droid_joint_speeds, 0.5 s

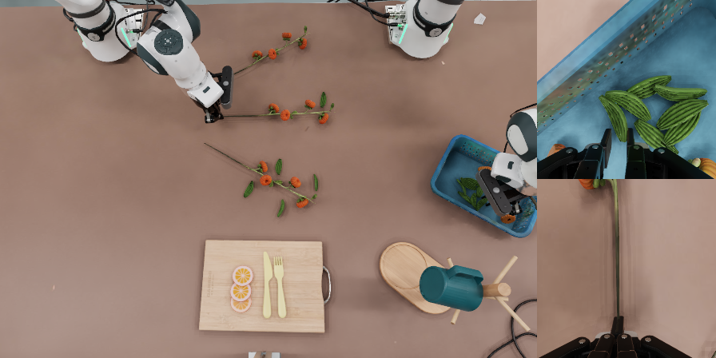R joints 28 19 22 -149 -2 177 -39, 275 -143 17, 1 20 -98, 100 -2 0, 1. L joints 8 29 4 -122 -4 152 86, 555 651 16, 0 0 -100, -95 -32 0, 20. Camera 862 41 1059, -34 -2 -94, 0 100 -2

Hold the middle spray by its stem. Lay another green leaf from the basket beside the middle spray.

[0.00, 0.00, 0.00, 0.00, 0.00, 0.00, 0.00, 1.00, -0.01, -0.10, 0.01, -0.02, 0.01, -0.07, -0.01, 1.00]
